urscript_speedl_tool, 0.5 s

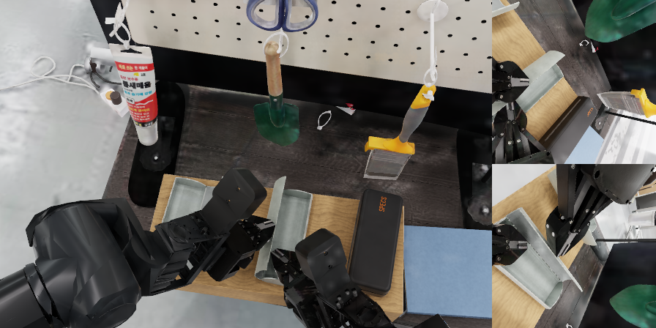R 54 773 255, -47 58 66, 81 0 58, 0. L 23 728 288, 59 67 45, 61 0 -80, 0. Camera 856, 0 88 48, 100 0 0

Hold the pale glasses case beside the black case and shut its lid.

speedl(in_tool([0.010, -0.001, -0.024, 0.00, 0.00, 0.00]), a=5) # right
rq_move(255) # right
speedl(in_tool([0.006, 0.014, 0.012, 0.00, 0.00, 0.00]), a=5) # left
rq_move(255) # left
